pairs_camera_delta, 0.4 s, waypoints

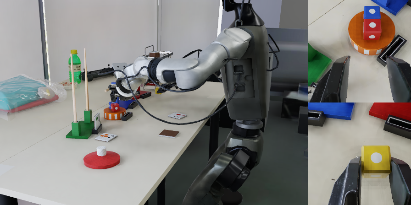R 22 -48 1471, -81 53 27, 14 -26 95, 24. L -114 -11 1183, -33 38 86, 91 -10 39, 34. Camera 400, 0 -96 -27

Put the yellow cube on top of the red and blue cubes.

R: position x=-28 y=-18 z=-47 rotation rx=-5.3 ry=-9.0 rz=-1.7 grip=-11 | L: position x=+6 y=-13 z=-30 rotation rx=+1.3 ry=+0.5 rz=+0.3 grip=+1
